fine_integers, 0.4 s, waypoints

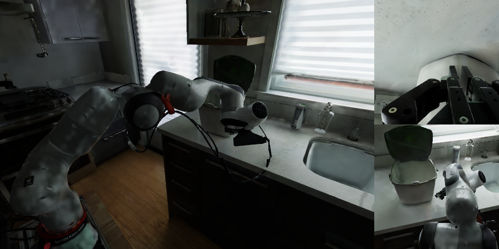R 812 -93 55, 43 59 -69, -81 59 0, 12. Camera 23 -579 557, 61 66 -45, 73 -69 -2
81234,-9309,5479,-10724,21227,4646,1198

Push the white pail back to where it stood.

78003,-16276,10917,-10877,21257,4576,6164
